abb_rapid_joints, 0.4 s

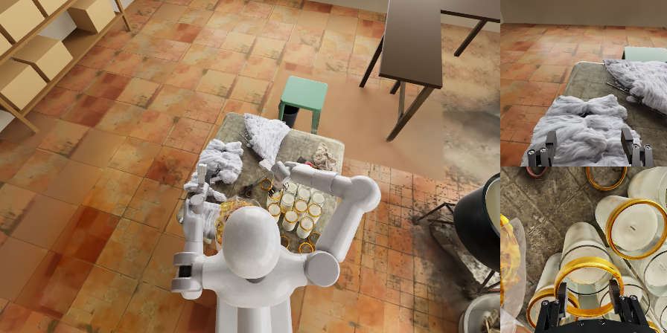R joints 108 31 -126 -95 140 52 -32, 424 -127 203, 7 3 -100, 56 -83 1, 46. L joints 0 9 1 -102 -9 26 -7, 567 216 242, 96 -15 -24, -15 -99 2, 71. Camera -113 5 1454, 49 0 -87, -2 -100 -1
T_ROB_R: MoveAbsJ [107.5,30.8,-125.9,-94.9,140.1,52.2,-31.6], vmax, fine, tool0;
T_ROB_R: g_MoveTo 45.8;
T_ROB_L: MoveAbsJ [-0.5,9.4,1.0,-101.9,-9.5,26.0,-6.5], vmax, fine, tool0;
T_ROB_L: g_MoveTo 70.6;

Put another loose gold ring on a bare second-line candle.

T_ROB_R: MoveAbsJ [105.7,30.8,-125.9,-94.7,137.8,50.5,-30.8], vmax, fine, tool0;
T_ROB_R: g_MoveTo 54.8;
